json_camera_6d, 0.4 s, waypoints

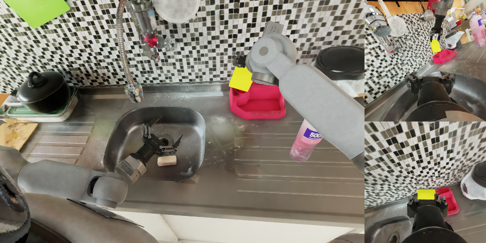R 228 -192 766, 12 -17 98, 95 30 -6, 67. L -37 14 794, 58 -62 52, 75 65 -6, 102. Camera 704, -13 -62 -78
{"right": {"position": [0.228, -0.192, 0.766], "rotation": [0.281, -0.940, -0.195, 0.952, 0.298, -0.063], "gripper": 0.067}, "left": {"position": [-0.037, 0.014, 0.794], "rotation": [0.300, -0.430, -0.852, 0.754, 0.653, -0.064], "gripper": 0.102}}

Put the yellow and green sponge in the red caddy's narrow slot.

{"right": {"position": [0.294, -0.224, 0.778], "rotation": [0.008, -0.968, -0.252, 0.990, 0.043, -0.134], "gripper": 0.025}, "left": {"position": [-0.132, 0.073, 0.759], "rotation": [0.298, -0.436, -0.849, 0.751, 0.656, -0.073], "gripper": 0.102}}
